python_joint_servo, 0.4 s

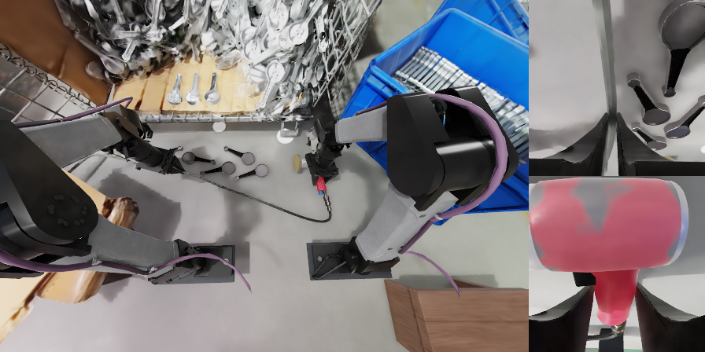R joints 6 119 57 -34 -1 -2, 258 -191 23, -9 0 -100, 14 -99 -2, 41. L joints 23 106 62 -44 0 -50, 288 311 101, 5 2 -100, 96 -29 4, 8. Camera 74 11 641, 32 1 -95, -3 -100 -2
right.servo_j([0.108, 2.072, 1.000, -0.592, -0.015, -0.036])
right.gripper.move(0.041)
left.servo_j([0.396, 1.850, 1.089, -0.762, 0.003, -0.878])
left.gripper.move(0.008)

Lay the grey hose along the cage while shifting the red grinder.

right.servo_j([0.086, 1.989, 1.011, -0.608, -0.003, 0.145])
right.gripper.move(0.000)
left.servo_j([0.464, 1.909, 1.163, -0.768, 0.035, -0.877])
left.gripper.move(0.000)
